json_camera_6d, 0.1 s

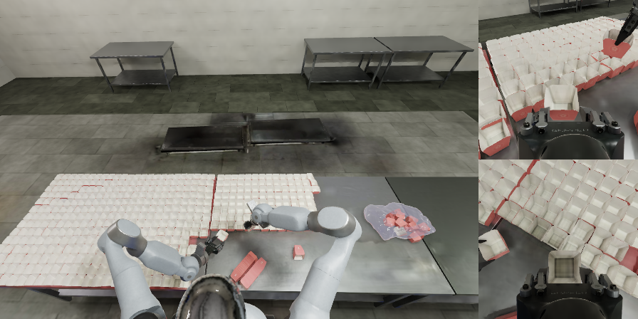R 62 385 1212, -15 45 88, 87 -37 34, 51. L -110 474 1230, 44 -12 89, 86 36 -37, 50. Camera 1322, -2 -70 -72
{"right": {"position": [0.062, 0.385, 1.212], "rotation": [-0.475, -0.814, 0.335, 0.867, -0.367, 0.337], "gripper": 0.051}, "left": {"position": [-0.110, 0.474, 1.230], "rotation": [0.280, -0.925, -0.256, 0.855, 0.361, -0.371], "gripper": 0.050}}

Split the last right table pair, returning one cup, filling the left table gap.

{"right": {"position": [0.117, 0.353, 1.243], "rotation": [-0.319, -0.869, 0.377, 0.943, -0.252, 0.216], "gripper": 0.049}, "left": {"position": [-0.167, 0.476, 1.231], "rotation": [0.195, -0.956, -0.219, 0.929, 0.252, -0.272], "gripper": 0.048}}
